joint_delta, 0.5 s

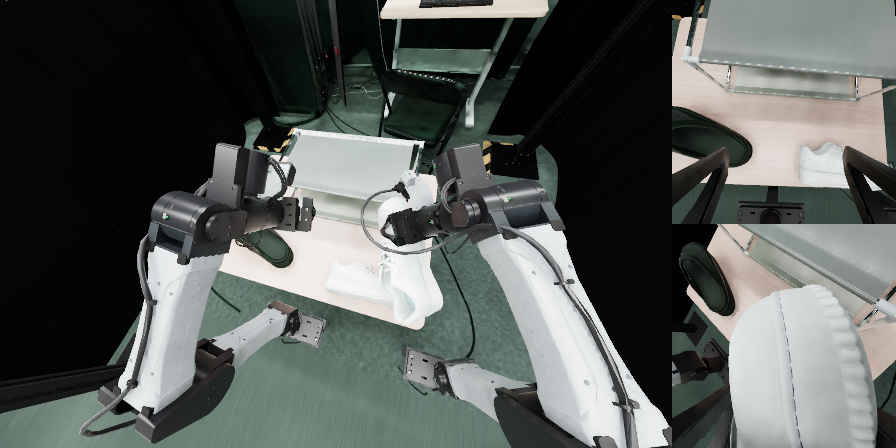R joints 24 90 98 -76 -26 -5, 280 -22 272, 13 54 -83, 60 -71 -37, 66. L joints -4 68 93 -82 -2 -9, 249 218 321, 55 -1 -83, 7 -100 6, 97. Camera 59 3 717, 40 23 -89, 27 -95 -13

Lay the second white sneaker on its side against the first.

R537576557455589331460 L676588562479575691501
